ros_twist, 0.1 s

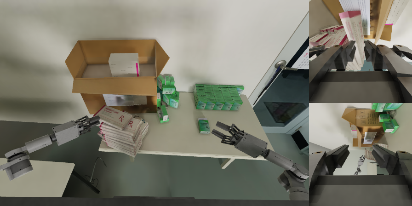R 499 -302 310, 57 82 -1, 0 -1 -100, 55. L 574 321 257, 67 -69 -29, 20 -21 96, 20. Base. Camera 105 -1 932, 67 0 -75, 1 -100 0

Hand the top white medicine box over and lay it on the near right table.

right_twist: {linear: {x: 0.000, y: 0.000, z: 0.000}, angular: {x: 0.00, y: 0.00, z: 0.00}}
right_gripper: {position: 0.055}
left_twist: {linear: {x: 0.044, y: 0.128, z: -0.075}, angular: {x: -0.45, y: -0.46, z: -0.08}}
left_gripper: {position: 0.038}
cmd_vel: {linear: {x: 0.000, y: 0.000}, angular: {z: 0.00}}
